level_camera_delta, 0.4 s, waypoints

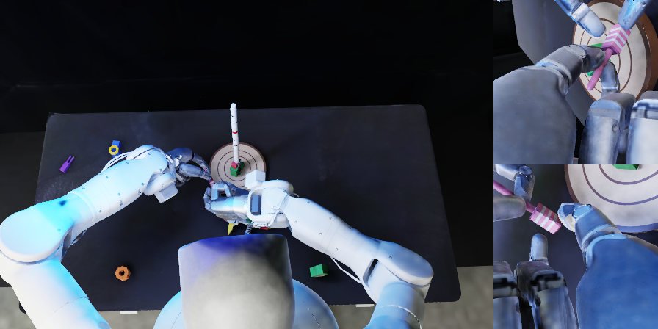R -96 1155 381, -45 43 78, 88 5 48, 25, tips -46 -77 200, -44 -110 200, -26 -75 100, -5 -78 94, 13 -85 83. L -108 1139 410, 74 62 -26, -35 69 64, 3, tips -37 90 190, -38 99 190, -25 76 99, -4 79 94, 15 84 84. Camera 1231, -1 93 36, 100 1 0

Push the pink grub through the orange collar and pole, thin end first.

R510490480498500499511t499502501i499497501l500500500 L504494492495500497497t500500500
